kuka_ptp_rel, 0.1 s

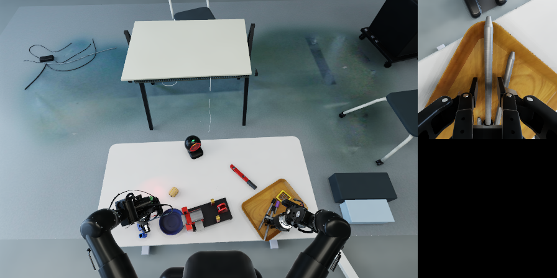R joints 84 -40 -58 85 -13 18 1, 279 -302 24, 5 26 -97, 41 88 25, 30. L joints -85 33 42 -82 109 -46 -22, 290 349 47, -12 24 -96, -90 -44 1, 59. Camera 79 -10 1292, 49 1 -87, -1 -100 -2

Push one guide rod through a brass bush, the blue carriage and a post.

R: PTP_REL {A1 0.02, A2 0.13, A3 0.04, A4 -0.02, A5 0.54, A6 -0.05, A7 -0.31}
R: GRIP(0.0)
L: PTP_REL {A1 -0.01, A2 0.13, A3 -0.02, A4 -0.28, A5 -0.08, A6 0.00, A7 0.49}
L: GRIP(18.5)
